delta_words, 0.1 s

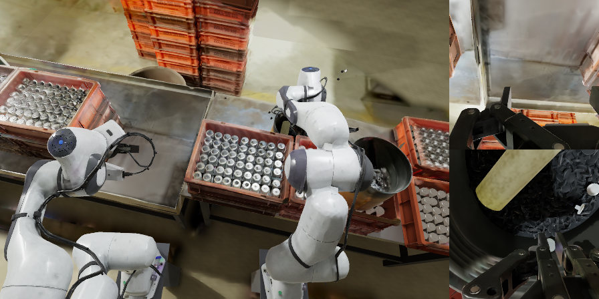R 387 1004 651, 12 96 -27, 89 2 46, 14. L -365 804 452, 4 89 46, -100 1 7, 88. Camera 1192, 1 87 49, 100 -1 0

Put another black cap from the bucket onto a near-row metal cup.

R left 10 up 63 away 11 ccw 14 tipright 1 close 14
